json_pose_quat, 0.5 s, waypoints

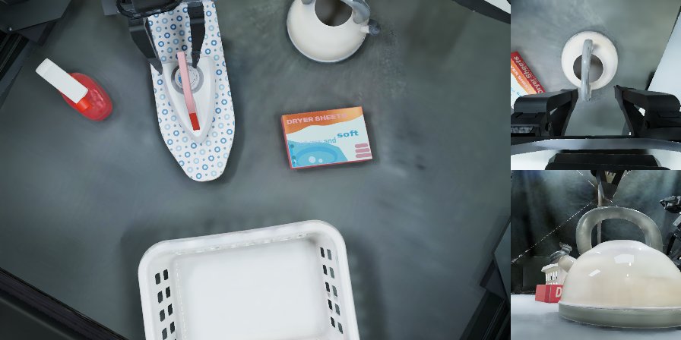R 28 -164 92, 66 48 -58, -60 80 -2, 40. L -171 -6 151, 1 -1 -100, -98 -18 0, 44. Camera 149 23 759, -6 -3 -100, -48 88 0
{"right": {"position": [0.028, -0.164, 0.092], "rotation": [0.436, -0.288, 0.842, 0.137], "gripper": 0.040}, "left": {"position": [-0.171, -0.006, 0.151], "rotation": [0.001, 0.769, -0.639, 0.005], "gripper": 0.044}}

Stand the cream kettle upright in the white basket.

{"right": {"position": [0.001, -0.177, 0.128], "rotation": [0.439, -0.294, 0.836, 0.148]}, "left": {"position": [-0.158, -0.009, 0.118], "rotation": [-0.005, 0.774, -0.633, 0.004], "gripper": 0.045}}
